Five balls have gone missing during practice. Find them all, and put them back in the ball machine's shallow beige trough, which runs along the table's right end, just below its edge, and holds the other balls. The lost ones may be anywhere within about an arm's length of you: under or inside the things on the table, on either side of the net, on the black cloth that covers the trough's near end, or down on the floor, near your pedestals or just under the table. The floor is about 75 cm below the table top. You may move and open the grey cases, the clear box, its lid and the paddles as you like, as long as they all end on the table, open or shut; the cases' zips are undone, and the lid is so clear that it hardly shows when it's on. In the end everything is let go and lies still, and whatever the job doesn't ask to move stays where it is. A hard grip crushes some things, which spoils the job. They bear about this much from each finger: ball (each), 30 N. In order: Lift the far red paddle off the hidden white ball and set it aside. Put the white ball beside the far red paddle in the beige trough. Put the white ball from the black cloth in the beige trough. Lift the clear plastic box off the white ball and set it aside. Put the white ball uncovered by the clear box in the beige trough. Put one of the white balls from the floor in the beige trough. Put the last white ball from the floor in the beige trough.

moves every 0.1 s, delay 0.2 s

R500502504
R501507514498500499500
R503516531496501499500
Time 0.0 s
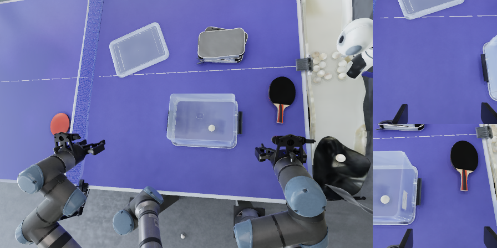C574 R544700270501589545600501496087 L362699280502588547600500495088

R506528550493501498500
R512541569490502498500
R519559584488502498500
R529578595486502499500
R525566576489502499500
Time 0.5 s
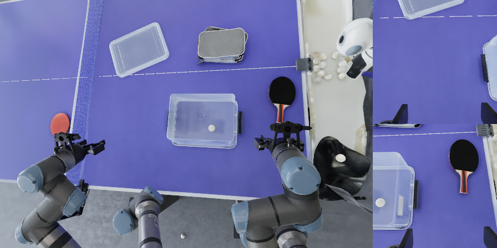C574 R545706281503592540600499495087 L362699280502588547600500495088

R533580577488502500500
R542594576487502501500
R535578559490502501500
R543593559489502502500
R548604554489502502500
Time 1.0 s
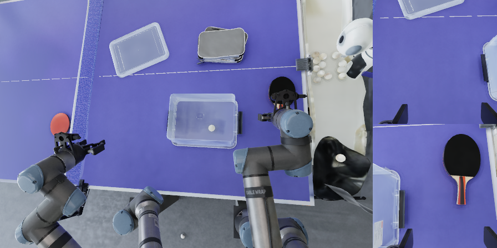C574 R554728306505596527600497493087 L362699280502588547600500495088

R540584541491502502500
R543592537491502502500
R543591530491502503500
R541587524492502503500
R534572518494501502500
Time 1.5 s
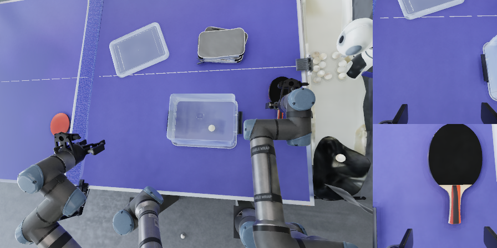C574 R567756320503599517600498491087 L362699280502588547600500495088

R523550511496501502500
R514530507
R507516504
R504508502
R502503502
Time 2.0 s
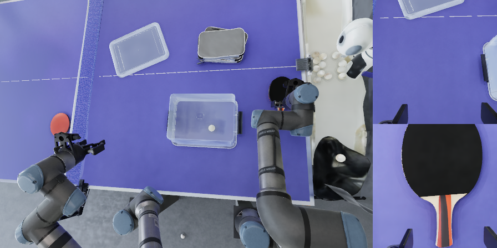C574 R576775325501599511599500490087 L362699280502588547600500495088

R501501501
hold
hold
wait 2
R501506500501501506487
R502511500501502512487
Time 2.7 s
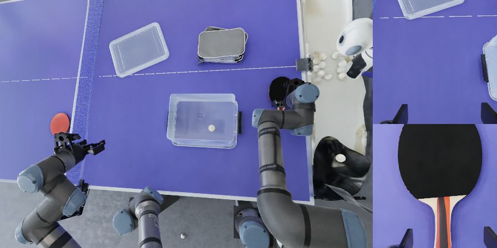C574 R577776326501599510599500489087 L362699280502588547600500495088

R503513500502502513487
R503516500502503517490
R504518501502503519485
R503517501502503517487
R501518501502502514481
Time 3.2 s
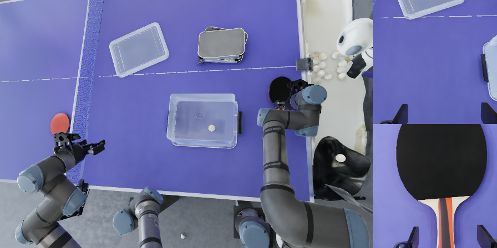C574 R577779326490599512599511488075 L362699280502588547600500495088

R499520502501502510481
R497521502501501507493
R496523503501501506495
R495524502501501505500
R495525502500501505500
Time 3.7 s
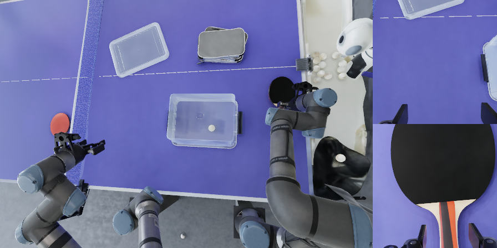C574 R577785326477596514596525486056 L362699280502588547600500495088

R496520501500501503500
R496517500
R497515500
R497511500500500501460
R498508499500500500460
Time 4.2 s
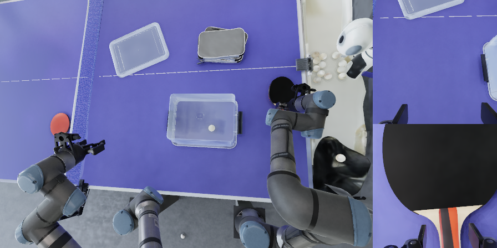C574 R576791327473595515595529485056 L362699280502588547600500495088

R498505499500500500460
R498503499
R498502499499500500460
R498502499499500500470
R498502499499500500470
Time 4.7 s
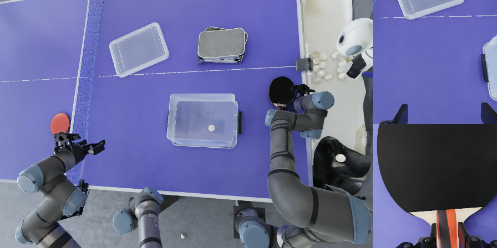C574 R576793328473595515595529485030 L362699280502588547600500495088

R498502499499500500470
R499502499
R499502499
R499502499
R499502499
R499483488498500498490
R499464478497500496490
R499452458495499491490
R500444443494499488490
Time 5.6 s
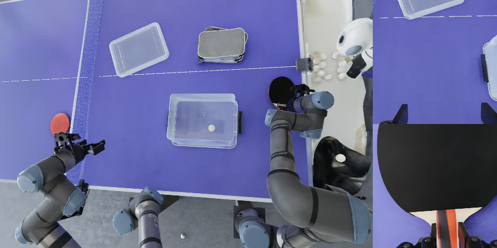C574 R576792327474595515595529485030 L362699280502588547600500495088

R500445430492499485490
R500458442493499487490
R501460438493499486490
R501459435492499485490
R501456428492499484490
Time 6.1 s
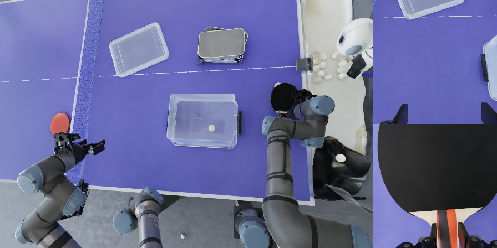C574 R576778311485599508597516484030 L362699280502588547600500495088

R501464442493499487490
R500475459495500491490
R500485476497500495490
R500492488
R500496494
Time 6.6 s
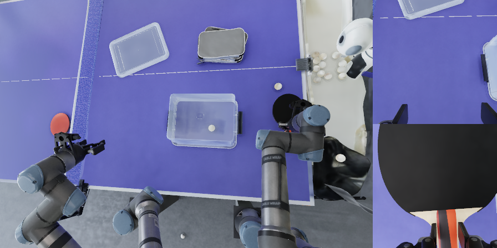C574 R576767294498600501599502484030 L362699280502588547600500495088

R500498497
R500499498
hold
hold
hold
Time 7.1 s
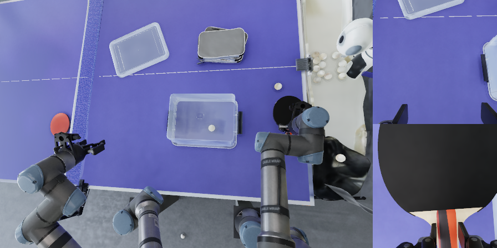C574 R576765292500600500599500484030 L362699280502588547600500495088

hold
R500507501
R500512501
R500518501
R500522500
R500524500
R500525500
R500522500
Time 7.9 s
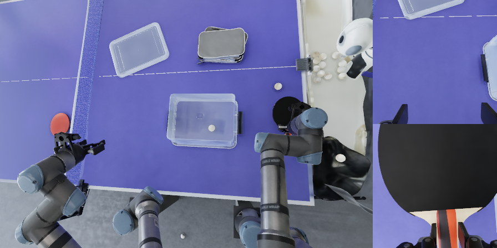C574 R576769292500600500599500484030 L362699280502588547600500495088

R500522500
R500523500
R500524500
R500525500
R500525500
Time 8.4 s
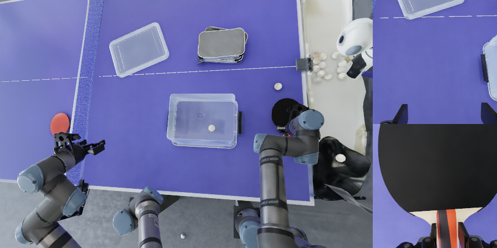C574 R576775292500600500599500484030 L362699280502588547600500495088

R500526500
R500522500
R500522500
R500522501
R500524501
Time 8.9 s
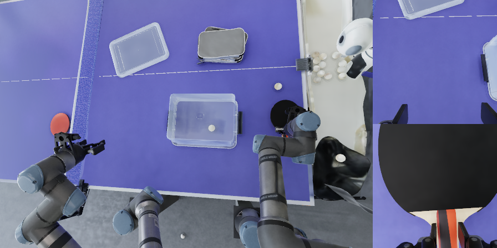C574 R576783292500600500599500484030 L362699280502588547600500495088

R500525500
R500526500
R500525500
R500520500
R500516500
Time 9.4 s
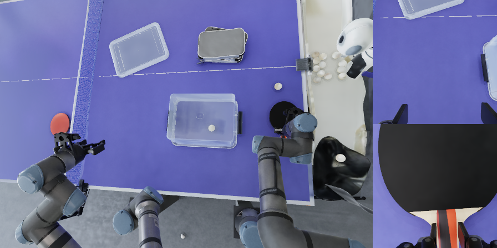C574 R576790292500600500599500484030 L362699280502588547600500495088

R500514500
R500510500500500500522
R500507500500500500522
R500504500500500500522
R500502500500500500522
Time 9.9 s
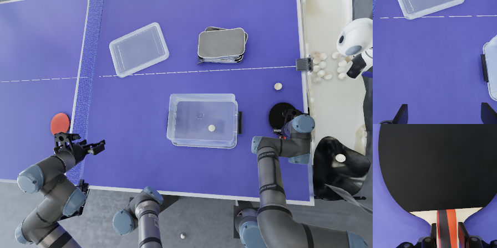C574 R576794292500600500599500484030 L362699280502588547600500495088

R500502500500500500516
hold
hold
hold
hold
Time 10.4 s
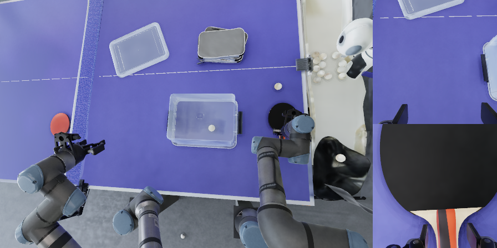C574 R576795292500600500599500484052 L362699280502588547600500495088

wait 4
R500477500
R500454500
R500455501
R500463501
R500477501
R500487501
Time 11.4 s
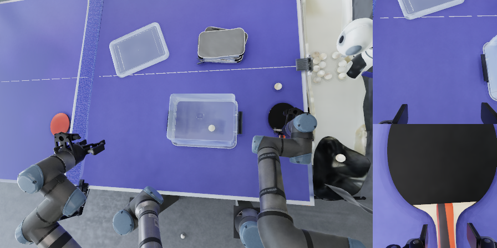C574 R576788292500600500599500484052 L362699280502588547600500495088

R500494501
hold
R500503501
R500504500
R500505500
